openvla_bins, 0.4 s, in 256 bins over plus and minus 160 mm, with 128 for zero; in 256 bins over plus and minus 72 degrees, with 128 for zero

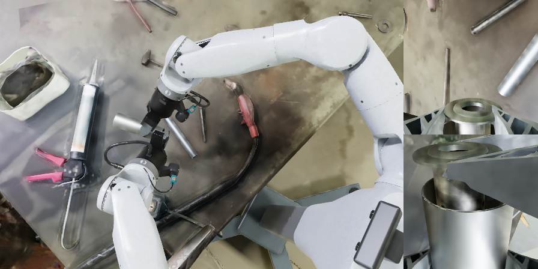R -153 -12 902, -52 65 56, -23 52 -82, 40. L -103 7 895, 23 -51 82, -24 79 56, 29. Camera 1055, 0 -19 -98

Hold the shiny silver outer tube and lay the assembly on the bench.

128 128 128 128 128 128 0 126 127 127 128 128 128 191
